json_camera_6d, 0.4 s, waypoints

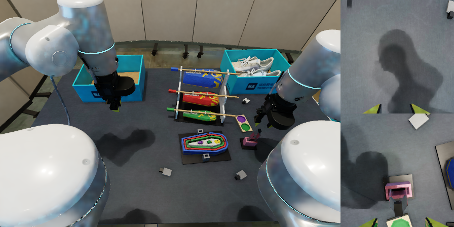R 397 45 679, 0 61 79, -99 -12 10, 49. L -220 -25 648, 1 62 78, -2 78 -62, 30. Camera 736, 0 -61 -79
{"right": {"position": [0.397, 0.045, 0.679], "rotation": [-0.157, 0.783, -0.602, -0.988, -0.122, 0.099], "gripper": 0.049}, "left": {"position": [-0.220, -0.025, 0.648], "rotation": [1.000, 0.013, -0.019, -0.022, 0.782, -0.623], "gripper": 0.030}}

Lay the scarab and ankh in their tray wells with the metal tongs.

{"right": {"position": [0.398, 0.055, 0.676], "rotation": [-0.079, 0.786, -0.613, -0.997, -0.064, 0.046], "gripper": 0.050}, "left": {"position": [-0.273, -0.022, 0.603], "rotation": [1.000, -0.017, 0.010, 0.019, 0.787, -0.616], "gripper": 0.030}}
